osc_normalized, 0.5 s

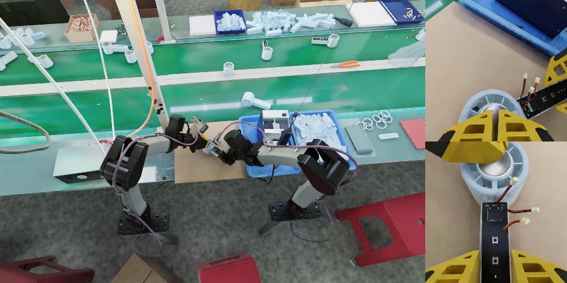R 263 -37 60, 43 46 -78, 73 -68 1, 19. L 322 29 74, 16 -82 -55, -86 -39 33, 0. Camera -171 28 962, 48 -3 -88, -8 -100 -2

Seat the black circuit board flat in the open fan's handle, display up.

[-0.003, 0.005, -0.003, -0.002, 0.002, -0.008, 0.82, 0.000, 0.000, -0.003, 0.000, 0.000, 0.000, 1.00]
